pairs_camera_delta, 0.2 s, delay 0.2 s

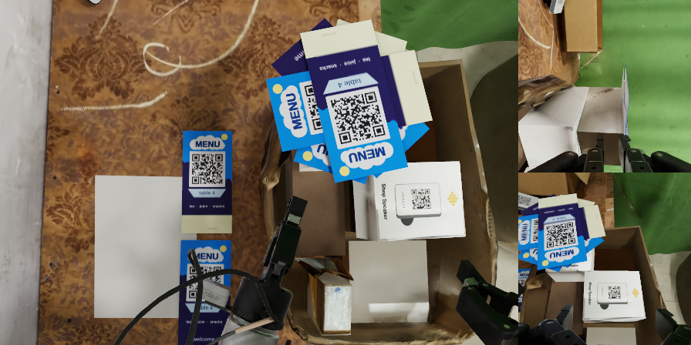R 267 105 432, -4 -40 91, 100 3 6, 88. L 55 51 574, 35 -92 18, 5 -18 -98, 19. Camera 859, 4 -9 -99

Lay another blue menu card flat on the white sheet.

R: position x=+0 y=+0 z=+0 | L: position x=+48 y=-14 z=-22 rotation rx=+4.2 ry=+1.8 rz=+3.9 grip=+1
